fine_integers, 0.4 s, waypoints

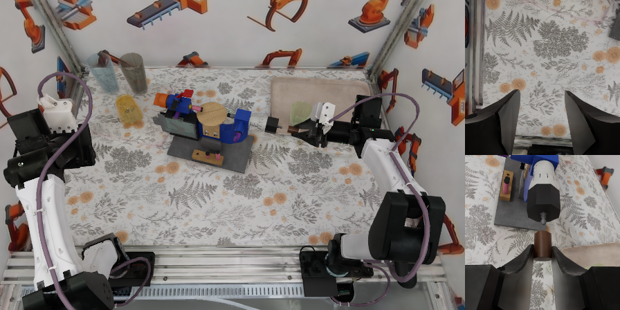R 328 -194 209, 34 90 -26, 92 -25 31, 20. L 237 376 234, 71 6 -71, 9 -100 0, 52. Camera -172 7 954, 49 -2 -87, -1 -100 2
32848,-19353,20871,-15418,-14958,-14917,1963,23742,37635,23428,-28699,-1349,-11911,5154

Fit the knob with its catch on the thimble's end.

32945,-19387,20748,-15430,-14949,-14947,0,23725,37626,23434,-28716,-1334,-11884,5230
